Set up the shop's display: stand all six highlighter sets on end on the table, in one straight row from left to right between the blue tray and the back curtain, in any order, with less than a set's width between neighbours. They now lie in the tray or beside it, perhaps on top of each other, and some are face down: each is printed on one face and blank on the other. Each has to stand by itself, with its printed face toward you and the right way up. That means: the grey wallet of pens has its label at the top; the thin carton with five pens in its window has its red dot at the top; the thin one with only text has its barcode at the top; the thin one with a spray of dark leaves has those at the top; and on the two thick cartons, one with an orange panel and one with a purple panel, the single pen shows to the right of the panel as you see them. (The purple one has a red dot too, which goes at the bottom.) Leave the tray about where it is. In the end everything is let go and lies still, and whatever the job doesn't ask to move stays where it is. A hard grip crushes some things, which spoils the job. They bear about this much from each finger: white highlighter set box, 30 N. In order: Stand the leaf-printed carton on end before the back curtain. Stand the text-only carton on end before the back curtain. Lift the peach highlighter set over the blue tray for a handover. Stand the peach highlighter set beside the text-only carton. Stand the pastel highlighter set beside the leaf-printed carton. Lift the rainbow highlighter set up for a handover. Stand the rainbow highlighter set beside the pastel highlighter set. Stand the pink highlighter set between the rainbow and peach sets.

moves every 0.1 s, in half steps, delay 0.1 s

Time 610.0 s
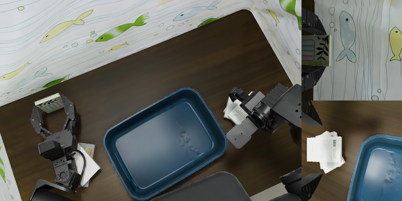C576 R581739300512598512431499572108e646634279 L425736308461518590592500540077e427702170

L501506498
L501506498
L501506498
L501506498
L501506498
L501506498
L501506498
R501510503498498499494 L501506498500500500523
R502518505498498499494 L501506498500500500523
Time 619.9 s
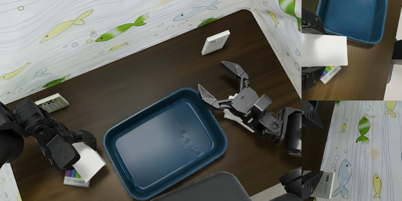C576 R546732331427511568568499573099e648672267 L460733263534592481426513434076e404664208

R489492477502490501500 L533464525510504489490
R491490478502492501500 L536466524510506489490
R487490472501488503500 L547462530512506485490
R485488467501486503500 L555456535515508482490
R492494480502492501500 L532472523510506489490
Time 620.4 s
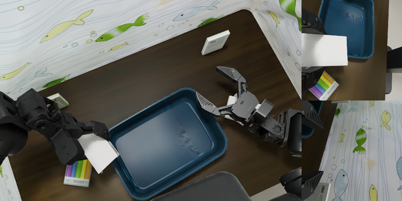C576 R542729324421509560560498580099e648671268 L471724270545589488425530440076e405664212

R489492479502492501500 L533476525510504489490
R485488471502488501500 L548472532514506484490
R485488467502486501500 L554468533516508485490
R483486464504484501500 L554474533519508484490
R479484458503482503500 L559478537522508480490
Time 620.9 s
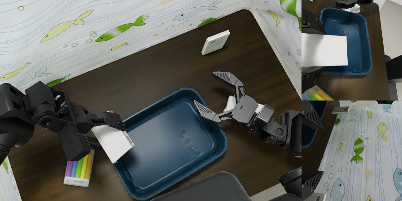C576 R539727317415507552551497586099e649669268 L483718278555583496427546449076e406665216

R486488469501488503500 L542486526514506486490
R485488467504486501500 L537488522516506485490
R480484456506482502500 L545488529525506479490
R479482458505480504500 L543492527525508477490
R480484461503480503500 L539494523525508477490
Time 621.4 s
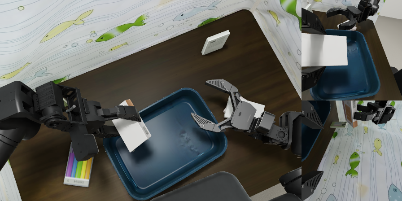C576 R534723307408504538538495593099e649669268 L495715285569572508434567465076e408669219

R486486469505480504500 L531496520527506480490
R487488472505480504500 L528498517527506480490
R490492481506482502500 L525496513528504481490e506538483
R491490484505482504500 L519498511528504481490e506540477
R492490488505482504500 L518494509529504479490
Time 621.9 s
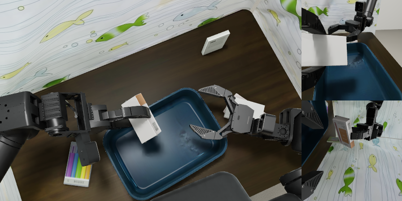C576 R530721299402500520520492598099e648670268 L502715290581555520447584489076e410676216

R493492491505482504500 L514496509528502481490
R495492492507482505500 L512496507530500481490
R494494493507482505500 L511496504530500481490
R494494493504482506500 L511496506527500484490
R494492493504484506500 L510496508526498486490
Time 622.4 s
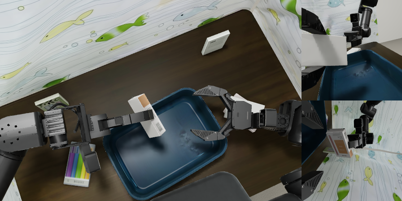C576 R529720296400496502502488599099e646673269 L506715292589534531461591513076e411683209

R494494493505488504500 L511496506521498489490
R494494493503492503500 L511500504516498491490
R497494497 L509496505508498495490
R498496499 L504496501
L499494504
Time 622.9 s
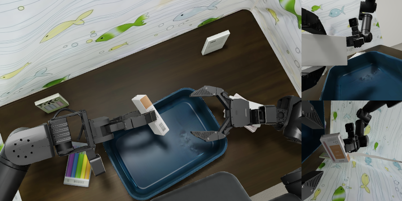C576 R528719294400494495496486599099e645676269 L508715293590524536466591523076e412687205

L499496504
L499496502
hold
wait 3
R497494508496496499500 L501498509502502505490
R494490515492494497500 L503496516507506509490
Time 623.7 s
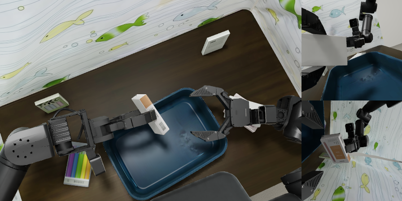C576 R527718294400494494495488599099e645675270 L508715294590525536465591524076e412686208

R490484526489490496500 L505492527513512516490
R488478532484486496500 L507492534516516521490
R485472539482486496500 L506486541518518521490
R483470541481484495500 L506488541519518524490
R483468541481484493500 L506488536520520522490
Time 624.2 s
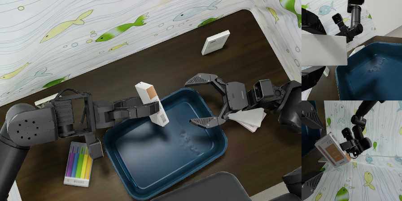C576 R524713302402496483483505598099e644672274 L509714302589537528454579542076e415683220

R484466543481486493500 L505488532518522521490
R484466543481484493500 L503492527518520521490
R483466545484484492500 L502492522518522521490
R482466549484486492500 L503496516518524521490
R482466549482486491500 L503494516518524520490
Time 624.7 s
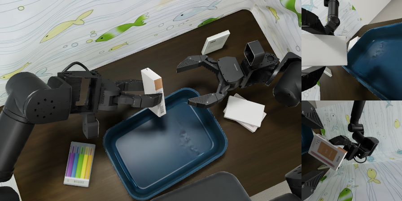C576 R520706312405499469470525592099e641671279 L510712308585550517452561563076e420676234

R482468544484488492500 L502496511516524519490
R480470542486490493500 L502498511516526521490
R477478528489492494500 L502496511515526518490
R472482517493494495500 L500496511513524516490
R473490505 L500498513510518512490
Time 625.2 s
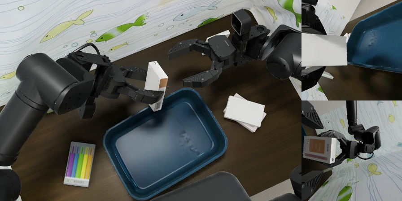C576 R515701319408502460464539585099e635673285 L510711311579561506460543581076e423667243

R477492500 L501498513507512509490
R482498496 L501500509504506506490
R483500494
R485502494
R486500493
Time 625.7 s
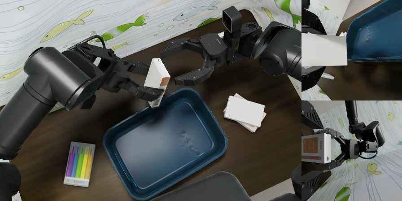C576 R510700319408501460464539584099e633675287 L511711313577564504463539584076e425663245

R488500493
R488502493
R488502493500500500469
R488502491500498500469
R492502493500498500475
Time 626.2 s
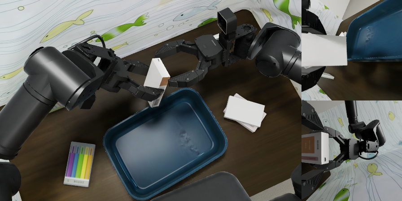C576 R507700317409501460463539584079e631676287 L510711313577564504463539585076e425663245

R496502499501500498489
R498502499501500498494
R498502499501500498494
R500502500500500500494
R500502500500500500504
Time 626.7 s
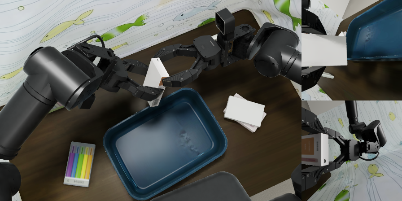C576 R506700317409501459463539584076e631677287 L510711313577564504463539584076e425663245

hold
hold
hold
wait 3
L503498499500500500523
L501498498500500500523
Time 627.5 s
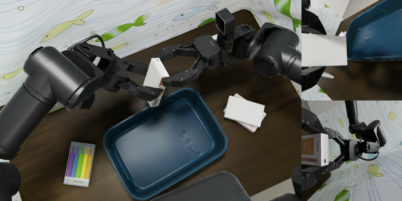C576 R506700317409502459463539584076e631677287 L510711313577564504463539584078e425663245

L500498500500500500519
L495502502500500500508
R505506504501504498500 L489496502
R509512505 L482492502
R508518512502512494500 L473486499
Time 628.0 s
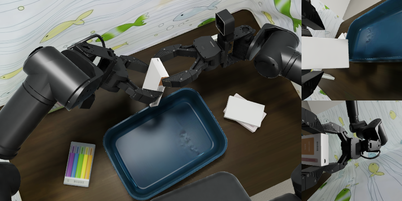C576 R507702317408502461465540585076e632676286 L510709313577563504464539585098e424662245

R505524521503520491500 L467484496499498502500
R506524524504526489500 L461496484498494506500
R505522527505532487500 L462508471497492508500
R510522525505530487500 L459524461497490509508
R515520523504526489500 L460536453494490511508
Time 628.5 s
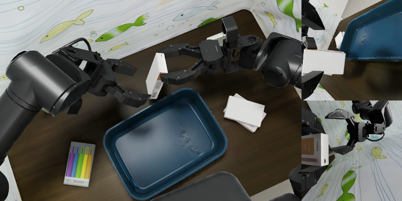C576 R508709326402515489495538592076e638671283 L499711307573568507456538581101e418661238

R513516517503520492500 L468532460495492509506
R515516516503520492500 L470530461495492509500
R520518522503522491500 L463534455495490509500e471496457
R522518521503520491500 L460538453497488509500e469492452
R522516521503520492500 L457538454497490509500
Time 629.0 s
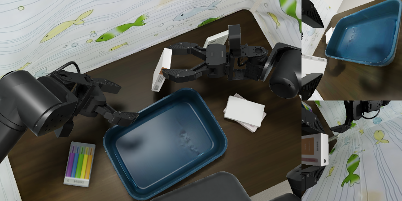C576 R512714332403523507515535593076e642667280 L491718297567574511446537576105e412662230

R525518520503522491500 L459534451497490509500
R527522519503522491500 L457538450495488509500
R514512507502512494500 L475522469496494505500
R514512507502512494500 L474522467498494506500
R522514516503518492500 L463526456497492508500e479488452
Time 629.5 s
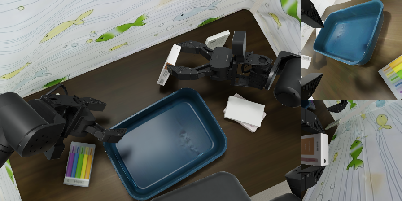C576 R518718338407528525533530589076e645663278 L482725287561578514438535570105e407662218

R527518519503520491500 L455534449495490509500e478486443
R516512508502512494500 L471522468498494506500
R516510508502512494500 L473520464498494506500
R522512516503518492500 L462526454497490508500
R524514517503520492500 L454532445497488509500
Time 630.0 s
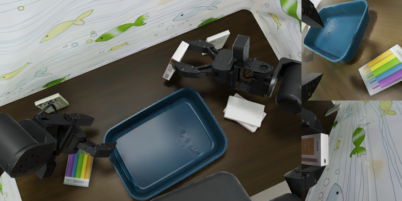C576 R524722343415534540550525583076e646662277 L472731277554582517431532564105e403660207

R514510507502514494500 L471522464498492506500
R516510508502514494500 L473520462496492505500
R522512516505522491500 L463524455497488508500
R519512513505518493500 L465522455497490508500
R510510508502518494500 L471520457497488508500
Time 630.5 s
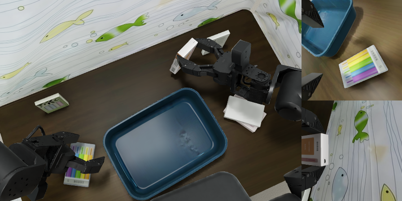C576 R529726347426538555565519574076e646663277 L462736267547586521423528557105e401659194

R517512517503526491500 L467520456496484511500
R510508512504528489500 L466520453496482511500
R507508511506530489500 L472516460498482512500
R495498509508530490500 L476514466498480512500
R488498508506530489500 L481512470498482510500
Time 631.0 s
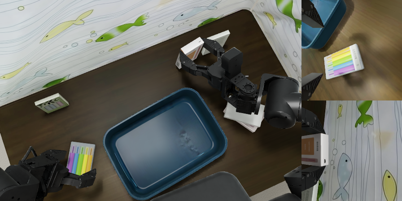C576 R534730352450542576585507552076e642672277 L454740258533591526412520543105e401656183

R482494504505524493500 L484512473498482510500
R478494501503518497500 L487510476498482510500
R483500500503510499500 L489508479498482510500
R487504501503506499500 L490508481500482511500
R497510503 L493508485500482511500
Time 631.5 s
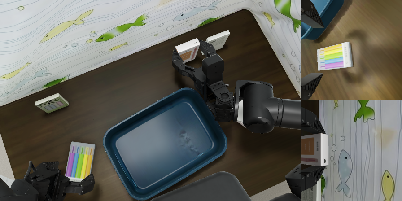C576 R531730352465542583592501539076e635684278 L450741253518593531404510527105e402655178

R496510500 L495506483498480510500
R499508502 L495506485501482509500
R500508500 L493508485501484509500
L494508483500488506500
L495506483499492502500
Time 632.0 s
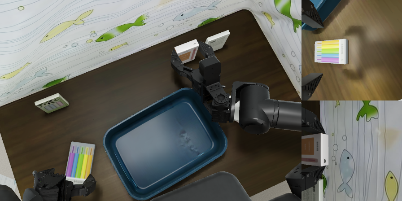C576 R531732352465542584592501538076e634686277 L448742250506594534401502512105e403655175

L494504487
L496504492
L500502496
hold
hold
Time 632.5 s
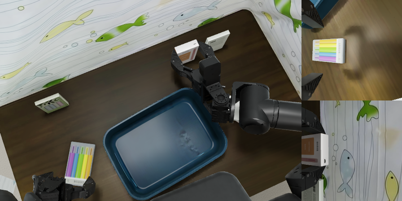C576 R531732353465542584592501538076e634686277 L447743249504594534400501510105e403654173

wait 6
R500502500
R500504500
R500506500
R500506500
R500506500
R500506500
R500506500
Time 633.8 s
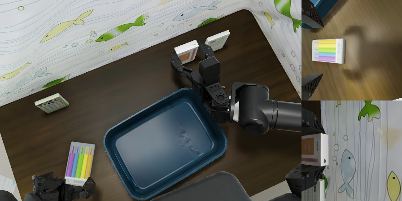C576 R531734353465542584592501538076e633686277 L447743249504594534400501510105e403654173

R500504500
R500504500
R500504500
R500506500
R500504500
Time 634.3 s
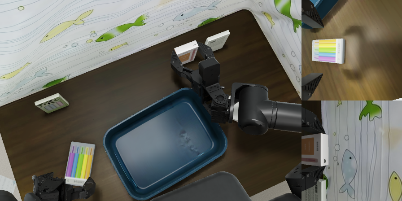C576 R531735353465542584592501538076e633687277 L447743249504594534400501510105e403654173

hold
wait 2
L500510504
L502518507501500503500
L503530510
L502540511
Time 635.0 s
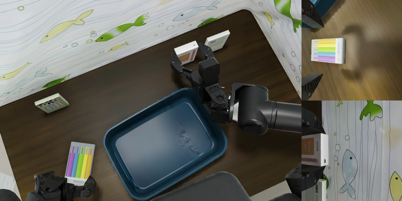C576 R531735353465542584592501538076e633687277 L447746250503594535400500510105e403656175

L501544513
L502542511
L501536509
L500520504
L500516504
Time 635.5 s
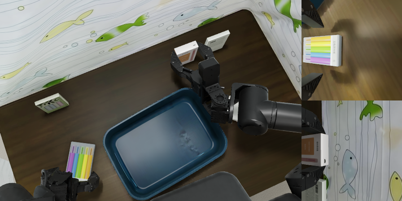C576 R531735353465542584592501538076e633687277 L448755253503594535400500510105e402660179

L502518507
L502518505
L500514504
L499512504
R500502500 L500512504500500500467
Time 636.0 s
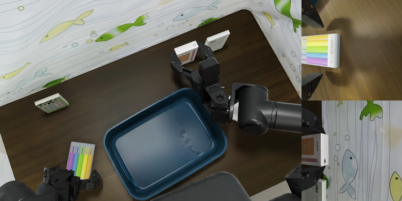C576 R531735353465542584592501538076e633687277 L448759254503594535400500510105e402662181

R500504500 L500514506500500500467
L500512504500500500472
R501502498500500500523 L499504502500500500486
R501502498500500500523 L500498500500500500493
R501502498500500500519 L500496500500500500493
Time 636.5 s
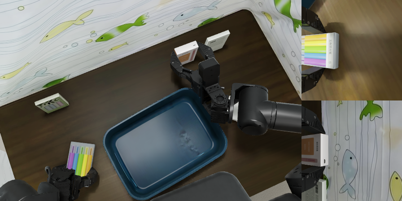C576 R531735353465541584592501538090e633687276 L448760255504594535400500510080e402662182

R501502498500500500508 L500498500500500500493
hold
hold
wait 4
R504494495 L497488503500498500490
R507490488 L494478504500496500490
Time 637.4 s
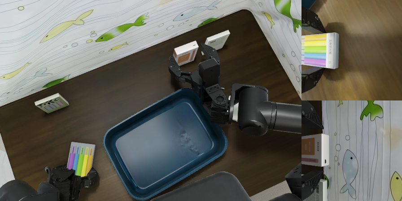C576 R531735352465542584592501538098e634687276 L448759255504594534400501509080e402662181

R509482476 L482470508503488497490
R509478469499498497500 L474466507506482496490
R501468468496496494500 L466466511507472494490
R494462470495496492500 L465472513508466490490
R479454477495494492500 L460476515510464491490
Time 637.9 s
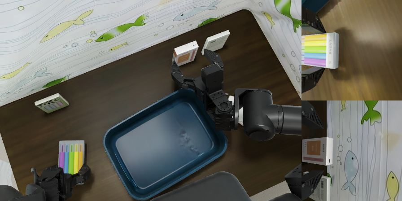C576 R532730345466546582592498539098e635683277 L441752257501592539401506489080e403657175

R470458483492492488500 L465478513508464490490
R469464486492490486500 L472478513509464488490
R468470488494490487500 L473478516510462489504
R477484487492490486500 L478480513511464487490
R481492487492488488500 L483484511509466486493
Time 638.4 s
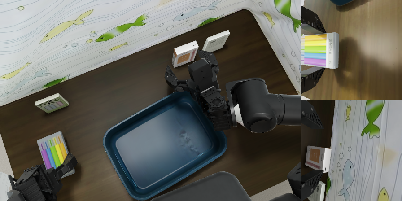C576 R527726339467558574588490547098e632682282 L433746261496588547411518458080e405652167

R493500485492488488500 L487486512510464484493
R502508482490490488500 L493486514510466484493
R516516478490490486500 L495486513510466484490
R530518477492490486500 L498486516510466484490
R543520469492488486500 L501488515510468484490
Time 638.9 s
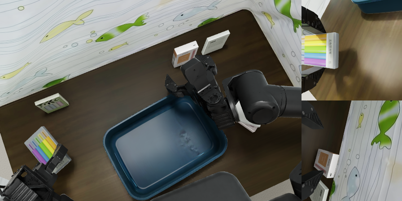C576 R529730334467569565581485557098e633678285 L430741266491584553432534435080e406650163

R554522464490488486500 L503488516512470485490
R541514477493492491500 L504494508508480490490
R542510479496494494500 L507498505506484489490
R556510469495494492500 L507496511507480488490
R566514465493492489500 L507494511507480488490
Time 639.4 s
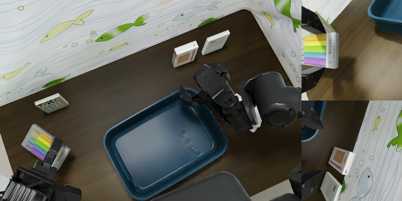C576 R541735326468576557575483564098e641666281 L430738270487581558452546425080e406650162

R540508478496494494500 L509498505505490493490
R544504480496496494500 L506498507505488493504
R555504471494494493500 L508496512506482489490
R569506468493492489500 L512494513509482488493
R549506476495494492500 L510496508505488491493
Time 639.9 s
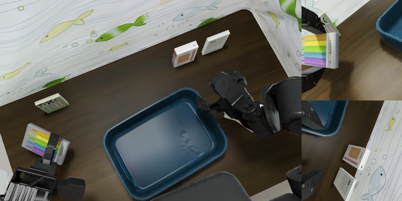C576 R554737319469581551570483569098e648648276 L431736273485578561467554423080e406652164

R549502476495494492500 L511498510507484488493
R559500468491490490500 L513494517512476485490
R553500477493492491500 L515496512509482488490
R550498480493490491500 L519498513508482484490
R552498474491488490500 L516494521513474481490
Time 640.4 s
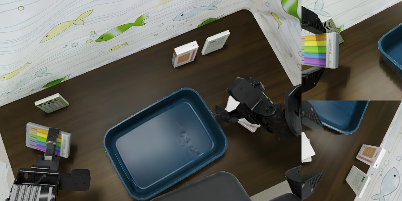C576 R566737313471586542563484576098e649629271 L433735276483575564488563423080e404655169

R553496479490488488500 L521492525516472480490
R546496481490486488500 L524496522515472478490
R536494488492486488500 L523494524515472478490
R533494491490486488500 L524492528516474478490
R527494495489486490500 L523490530518474479490
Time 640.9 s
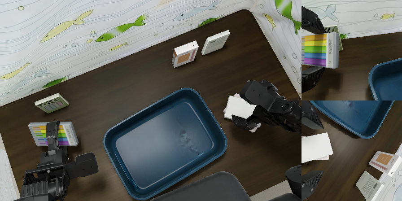C576 R576737307475593529551487585098e647616266 L438734283479569569521572434080e403663178

R524494498491486490500 L521488531518474479490e508554535
R520496497491486490500 L522486534518474479490e514568524
R518496496488486491500 L520496527518472475490
R517496500488486491500 L518492532519474477490
R516496502490486492500 L512496530517472476490
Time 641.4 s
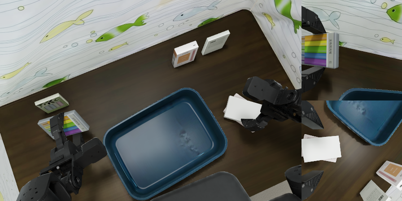C576 R581737305480597515539494592098e645612266 L444731291475562575549574455080e408679185

R513496500490486492500 L517500528518474475490
R513496499490486492500 L514502526518474475490
R511496498493488495500 L516506525516474474490
R514498497494492498500 L516506525519476473490e541552492
R511498498 L514506524519478473490e534536489
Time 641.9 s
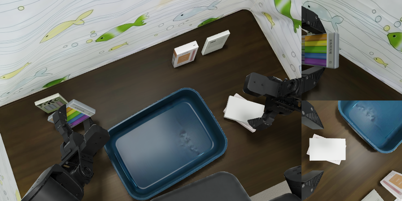C576 R584736303483598504527501596098e644611267 L449731299472554579574565481080e420698184

R506500502 L507506528518476475490
L513508528519478473490
L512510526519478473490
L508510524519478473490
L509512527519480473490e536526488
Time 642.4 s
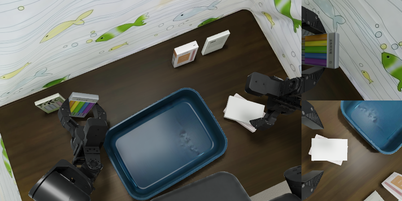C576 R585736303483598504527501596098e644610267 L452731307468547582588546508080e431708181

L505512527519480473490e532520488
L506514525519482473490
L504516523519482473490
L502518522519484473490
L501518520515486476504
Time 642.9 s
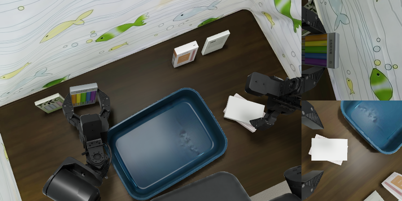C576 R585736304483598504528501596098e644610267 L452731315465538585593519530080e441714179

L500518517512488479490
L499514515513490483493
L498514512509492486493
L499516508505496491493
L500514506505498493490
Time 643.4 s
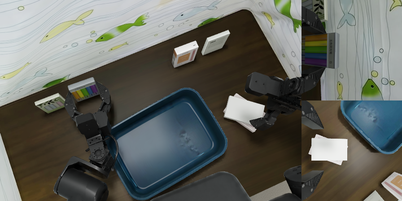C576 R585736304483598504527501596098e644610267 L451734319463535586592503539080e448718178

L501516503502498494490
L502518501
L503516499
L503518499
L504512500
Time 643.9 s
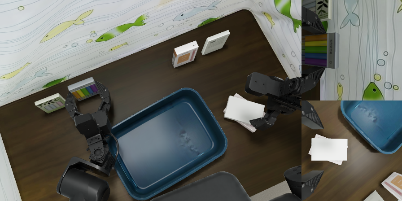C576 R585736304483598504527501596098e644610267 L451737319463534586592500540080e449718178

L504506500
L503502499
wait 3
R498508499 L503502499
R497518501 L503504499
R494534498 L502504501500500500523
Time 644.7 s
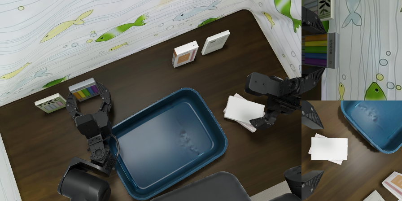C576 R585738304483598505527500596098e644613269 L451738319463535586592500540080e450718178

R492542497 L500504500500500500523
R489552494 L501502498500500500519
R489556496 L501500498500500500509
R489550494 L503496492
R491542497 L506492485
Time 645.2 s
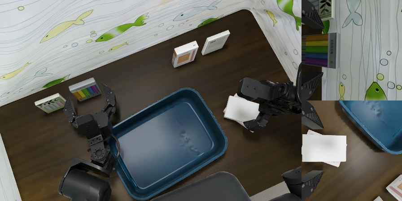C576 R583750304484599505527500596098e646624274 L452738319463534586592500539102e449718177

R492530497500502500470 L509490476499502502500
R495520496500502500470 L513488471
R495510496497500501475 L514486473500510506500
R498504499500500500489 L515484476500518511500
R498502499500500500494 L513484483501522515500
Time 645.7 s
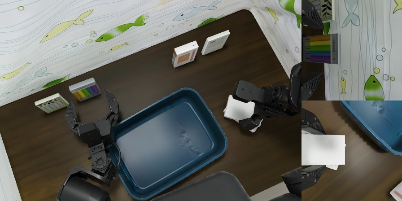C576 R582754304484599505528500596074e647630276 L455735313468533589595504532102e445715172

R499502497500500500494 L514480490502526518500
R494490500499502502494 L514480492504528518500
R490476503499502504504 L514482492504526518500
R474458512498504510500 L512486492504524518500
R459446519497508514500 L514484492506524517500
